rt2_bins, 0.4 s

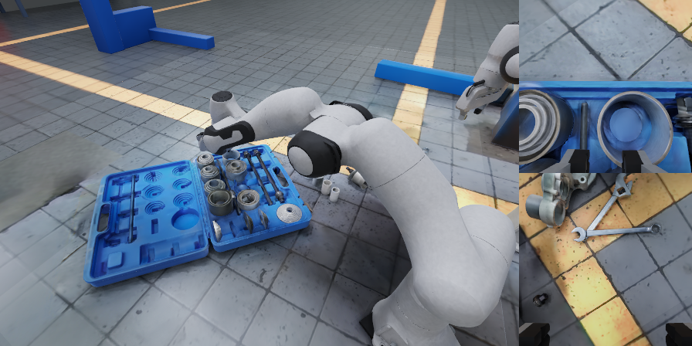R 329 -306 312, -1 1 -100, -1 -100 -1, 78. L 800 455 119, 27 -5 -96, -18 -98 0, 22. Camera -43 746 759, 66 -36 -66, -48 -88 0

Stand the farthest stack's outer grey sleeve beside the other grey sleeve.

0 128 128 128 128 128 128 0 134 133 128 128 128 128 181
